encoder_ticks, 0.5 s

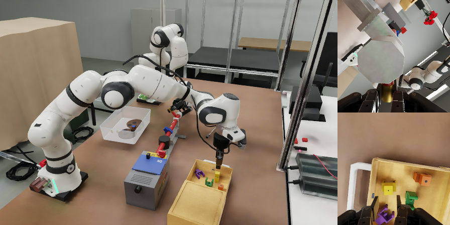R joints 23 47 1 -72 -1 118 16, 669 -231 116, -1 -1 -100, 14 -99 1, 36. L joints -47 31 21 -149 -116 74 35, 291 120 173, -6 -99 13, 76 4 65, 21. Camera 767 -1175 890, -31 83 -47, 94 35 0
2314,2587,2058,1229,2038,3389,2234,36,1509,2401,2285,349,723,2895,2447,21

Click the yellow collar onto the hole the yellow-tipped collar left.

2315,2647,2057,1228,2038,3452,2246,37,1509,2401,2285,349,723,2895,2447,0
